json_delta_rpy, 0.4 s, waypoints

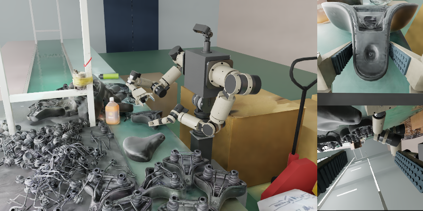R 379 -65 235, -17 97 -16, -95 -12 29, 76. L 317 -136 46, 5 -89 -45, -100 -6 0, 58. Camera 948 1674 884, -32 -88 -34, -94 34 0

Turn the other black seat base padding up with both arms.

{"right": {"position": {"x": -3.0, "y": -110.9, "z": -68.2}, "rotation": {"roll": -5.8, "pitch": -8.5, "yaw": -2.2}}, "left": {"position": {"x": -3.2, "y": 4.7, "z": -0.8}, "rotation": {"roll": -0.2, "pitch": 0.1, "yaw": -1.9}, "grip": 0.24}}
